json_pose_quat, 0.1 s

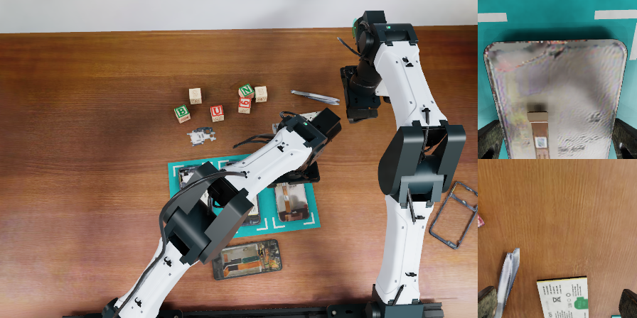R 477 -248 80, 0 0 -100, -100 -1 0, 82. L 317 -93 21, 1 -2 -100, 9 -100 2, 72. Camera 37 46 907, 35 -3 -94, -3 -100 1
{"right": {"position": [0.477, -0.248, 0.080], "rotation": [0.001, 0.710, -0.704, 0.000], "gripper": 0.082}, "left": {"position": [0.317, -0.093, 0.021], "rotation": [0.010, 0.999, 0.047, 0.006], "gripper": 0.072}}

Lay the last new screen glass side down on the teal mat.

{"right": {"position": [0.478, -0.248, 0.080], "gripper": 0.081}, "left": {"position": [0.316, -0.092, 0.017], "rotation": [0.006, 0.999, 0.048, 0.002], "gripper": 0.061}}
